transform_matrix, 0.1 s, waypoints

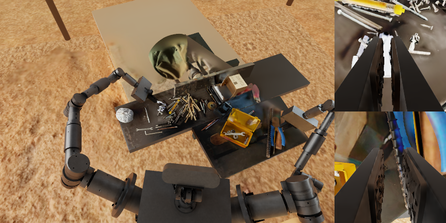R 485 -556 142, 11 24 -96, -39 -88 -27, 12. L 628 218 81, -13 -70 -70, -98 18 1, 5. Camera -171 41 1240, 53 6 -85, 11 -99 0
right matrix: 0.915 -0.389 0.111 0.485 -0.404 -0.882 0.241 -0.556 0.004 -0.265 -0.964 0.142; gripper: 0.012
left matrix: -0.117 -0.984 -0.131 0.628 -0.694 0.175 -0.698 0.218 0.710 0.010 -0.704 0.081; gripper: 0.005

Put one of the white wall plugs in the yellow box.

right matrix: 0.915 -0.387 0.113 0.486 -0.403 -0.883 0.238 -0.558 0.008 -0.264 -0.965 0.144; gripper: 0.011
left matrix: -0.117 -0.986 -0.119 0.627 -0.697 0.166 -0.698 0.218 0.708 0.001 -0.707 0.090; gripper: 0.001
